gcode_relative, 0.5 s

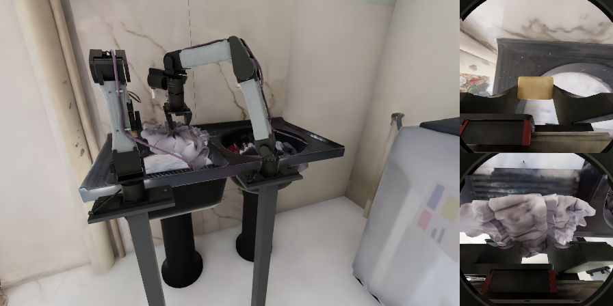R 216 60 141, 18 3 -98, 3 -100 -2, 46. L 504 275 64, 81 7 -59, 8 -100 -1, 71. Camera -583 138 384, 86 -31 -40, -34 -94 0

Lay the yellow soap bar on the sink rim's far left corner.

T1 G91 G1 X-3.8 Y37.7 Z-70.8 A0.0 B2.0 C0.0 S10.5
T2 G91 G1 X31.5 Y32.3 Z-28.3 A0.0 B0.5 C2.7 S35.6
